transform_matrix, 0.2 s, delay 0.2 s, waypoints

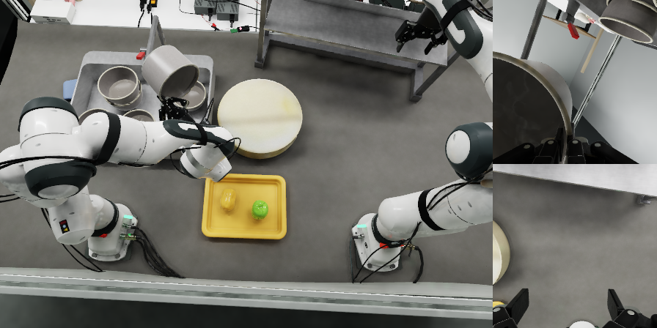R 519 -522 438, -11 1 -99, -6 -100 0, 89. L 383 309 325, 74 66 14, -56 71 -42, 8. Camera -190 7 1220, 35 0 -94, 4 -100 1
right matrix: 0.992 -0.057 -0.113 0.519 -0.056 -0.998 0.009 -0.522 -0.113 -0.002 -0.994 0.438; gripper: 0.089
left matrix: 0.378 -0.563 0.735 0.383 -0.232 0.711 0.664 0.309 -0.896 -0.421 0.138 0.325; gripper: 0.008

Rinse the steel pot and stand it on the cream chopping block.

left matrix: 0.370 -0.566 0.737 0.381 -0.220 0.718 0.661 0.312 -0.903 -0.406 0.141 0.324; gripper: 0.000
